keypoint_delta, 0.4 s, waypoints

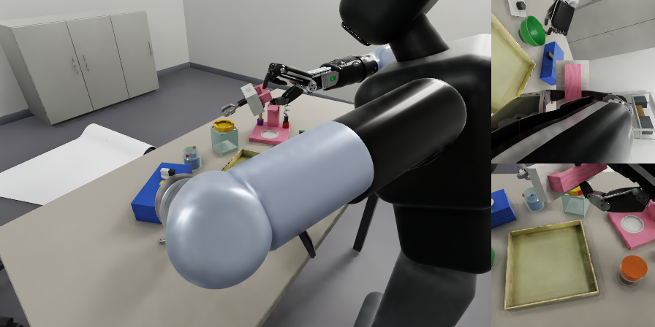R 54 278 742, -75 28 -60, -38 -92 5, 21, tips 1 28 142, -8 68 131, -10 40 76, -28 43 76, -45 48 72. L -143 464 431, -38 92 0, -6 -2 100, 33, tips -20 16 141, -11 65 127, 0 49 79, 16 48 69, 34 54 70. Camera 496, 0 56 83, 100 0 0

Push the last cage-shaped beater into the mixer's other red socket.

R500500500492480501508520499t500500500i500500500m500500500r500500500 L491522498500500506500500495t500500500i500499500m500500500
